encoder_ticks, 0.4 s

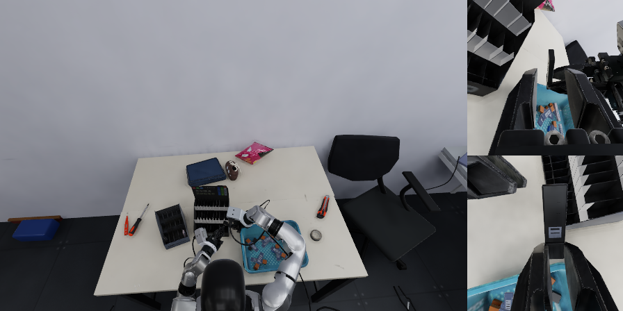R joints -92 -51 61 5 56 56 45, 317 -33 142, 12 58 -81, 97 -24 -3, 15. L joints -20 14 -7 -43 -92 32 53, 297 24 167, 84 -49 -23, -12 -58 81, 25. Camera -92 -32 1077, 67 -2 -75, -7 -100 -3
997,1465,2748,2103,2690,2680,2562,15,1815,2204,1967,1557,1003,2415,2656,25

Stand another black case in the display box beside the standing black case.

996,1466,2748,2103,2689,2678,2562,0,1764,2195,1945,1612,1040,2415,2650,26
